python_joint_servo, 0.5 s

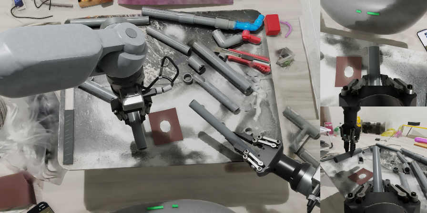R joints -100 56 44 120 19 -6 -43, 340 -164 99, 61 71 -35, 76 -65 1, 21. L joints -47 -67 100 -95 -14 -18 59, 391 67 81, -18 -3 -98, -20 98 1, 26. Camera 124 18 986, 32 -2 -95, -5 -100 0
right.servo_j([-1.744, 0.979, 0.775, 2.090, 0.337, -0.105, -0.753])
right.gripper.move(0.021)
left.servo_j([-0.813, -1.162, 1.748, -1.661, -0.243, -0.306, 1.027])
left.gripper.move(0.026)

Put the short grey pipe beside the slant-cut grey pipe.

right.servo_j([-1.594, 0.921, 0.586, 2.093, 0.234, -0.154, -0.782])
right.gripper.move(0.000)
left.servo_j([-0.754, -1.128, 1.697, -1.515, -0.384, -0.097, 1.069])
left.gripper.move(0.000)
